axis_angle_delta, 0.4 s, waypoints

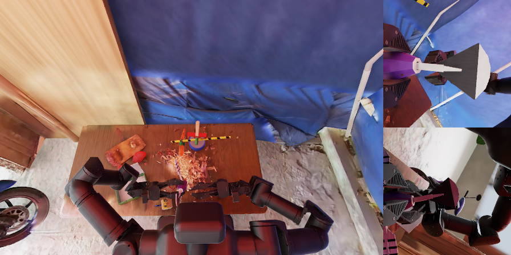R 218 9 231, -9 99 -11, 89 13 43, 21. L 243 67 205, 11 -99 -9, -83 -5 -55, 44. Camera 64 8 1268, 45 1 -90, -1 -100 -1

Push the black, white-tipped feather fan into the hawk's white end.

right position: 0.1 -0.5 0.5; rotation: -0.77 -0.44 0.46 1.8; gripper: 2.6
left position: 1.7 4.8 2.5; rotation: 0.06 -0.88 -0.48 13.5; gripper: 0.0
